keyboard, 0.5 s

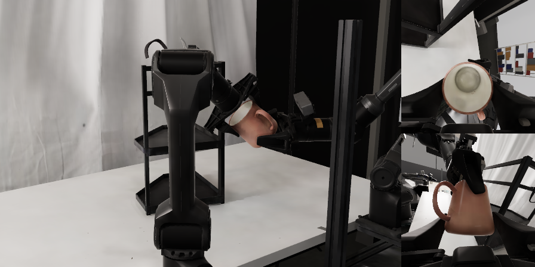R 140 289 1195, -100 -1 -8, -8 -25 97, 98. L 107 256 1186, 56 63 54, 65 -74 19, 83. Camera 520, 0 24 97, 100 0 0

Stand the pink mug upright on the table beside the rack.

R> d46 r7 w28 i1 e6 j1 z2 L> a40 f15 s22 k1 e5 j11 x17
